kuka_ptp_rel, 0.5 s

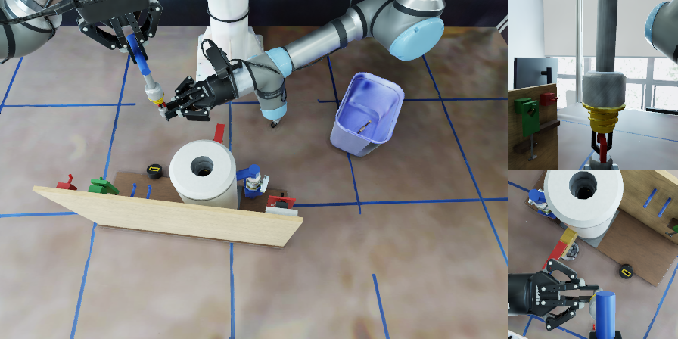R joints 49 -35 123 -144 121 -332, 426 -159 433, 1 1 -100, 39 -92 -1, 17. L joints -20 -138 -68 -189 -84 -15, 421 -145 253, 36 -92 -14, -93 -37 0, 19. Camera 849 21 817, -42 6 -91, 5 100 4

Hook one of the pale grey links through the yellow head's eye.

R: GRIP(0.3)
L: PTP_REL {A1 0.12, A2 -0.08, A3 0.63, A4 -0.57, A5 0.10, A6 0.07}
L: GRIP(0.0)
